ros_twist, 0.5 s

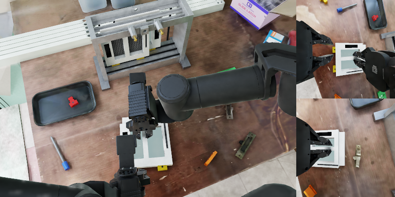R 393 -23 21, -1 0 -100, -26 -97 0, 16. L 282 57 38, 33 -9 -94, -26 -96 0, 43. Camera 155 50 783, 42 -15 -89, -34 -94 0

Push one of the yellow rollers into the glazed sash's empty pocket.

right_twist: {linear: {x: 0.001, y: 0.000, z: 0.000}, angular: {x: 0.00, y: 0.00, z: 0.00}}
right_gripper: {position: 0.000}
left_twist: {linear: {x: -0.017, y: 0.003, z: 0.053}, angular: {x: 0.00, y: 0.00, z: 0.00}}
left_gripper: {position: 0.044}
